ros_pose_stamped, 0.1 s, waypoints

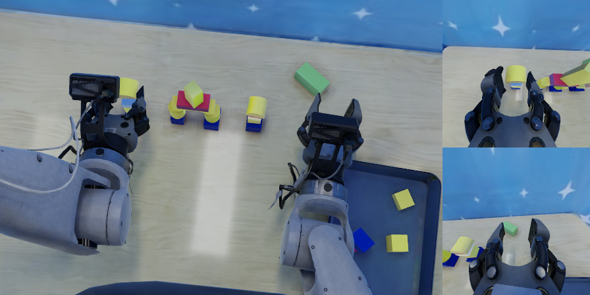R 512 -152 122, 99 -4 -9, -4 -100 0, 52. L 478 196 125, 89 5 -46, 7 -100 3, 44. Camera 197 -4 1020, 23 3 -97, 14 -99 0
right_pose: {position: {x: 0.5116, y: -0.1518, z: 0.1221}, orientation: {x: 0.739, y: -0.016, z: 0.674, w: 0.014}}
right_gripper: {position: 0.0516}
left_pose: {position: {x: 0.4778, y: 0.1959, z: 0.1247}, orientation: {x: -0.853, y: -0.035, z: -0.521, w: 0.007}}
left_gripper: {position: 0.0440}

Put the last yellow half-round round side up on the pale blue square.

right_pose: {position: {x: 0.5109, y: -0.1510, z: 0.1218}, orientation: {x: 0.740, y: -0.018, z: 0.672, w: 0.012}}
right_gripper: {position: 0.0514}
left_pose: {position: {x: 0.4801, y: 0.1937, z: 0.1213}, orientation: {x: -0.845, y: -0.021, z: -0.534, w: 0.011}}
left_gripper: {position: 0.0271}
